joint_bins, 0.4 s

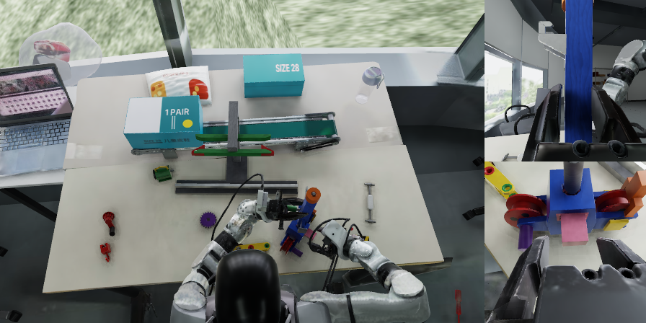R joints -27 -106 69 -17 69 -23 25, 212 -197 59, 44 60 -67, 79 -61 -3, 46. L joints -52 2 -36 30 -51 -15 -59, 249 -144 222, -15 -84 52, -99 17 0, 24. Camera -30 8 1063, 45 0 -90, -3 -100 -2

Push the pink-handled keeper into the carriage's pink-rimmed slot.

126 135 126 129 126 134 125 10 128 127 128 132 128 125 125 0
